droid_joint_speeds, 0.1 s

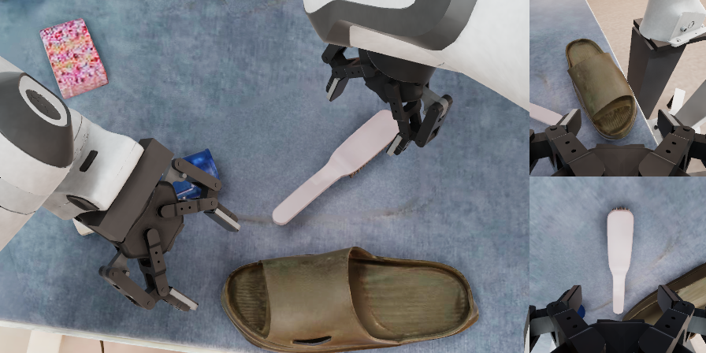R joints 14 9 -2 -134 19 131 -6, 441 -105 118, -24 19 -95, -64 -77 0, 85. L joints -34 -6 23 -163 -63 125 106, 259 43 119, -27 -71 -65, -94 35 1, 85. Camera 84 -33 857, 35 4 -94, 11 -99 0

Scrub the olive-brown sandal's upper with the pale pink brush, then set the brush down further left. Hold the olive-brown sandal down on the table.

done
